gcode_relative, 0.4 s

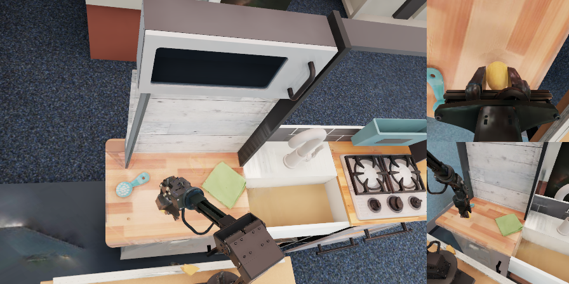R 227 122 49, 0 1 -100, -92 -40 0, 30. Camera -15 249 941, 42 -26 -87, -6 -96 26

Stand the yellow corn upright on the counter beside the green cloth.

G91 G1 X0.0 Y-56.7 Z-2.2 A-0.3 B0.8 C0.3 S0.0
